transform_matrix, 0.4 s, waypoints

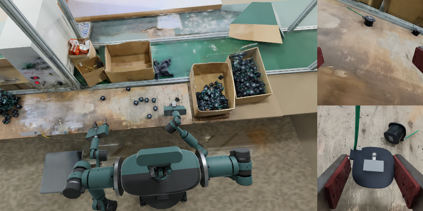R 469 -139 78, 67 -2 -74, -4 -100 0, 38. L 400 413 77, 93 -1 -37, 12 -94 31, 86. Camera -18 -1 1257, 39 -2 -92, -9 -100 -1
right matrix: 0.738 -0.039 0.674 0.469 -0.032 -0.999 -0.023 -0.139 0.674 -0.005 -0.738 0.078; gripper: 0.038
left matrix: 0.352 0.119 0.929 0.400 0.333 -0.943 -0.006 0.413 0.875 0.311 -0.371 0.077; gripper: 0.086

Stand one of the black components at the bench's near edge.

right matrix: 0.726 0.204 0.657 0.398 0.147 -0.979 0.142 -0.130 0.672 -0.006 -0.740 0.040; gripper: 0.012
left matrix: 0.350 0.119 0.929 0.400 0.333 -0.943 -0.005 0.415 0.876 0.311 -0.370 0.079
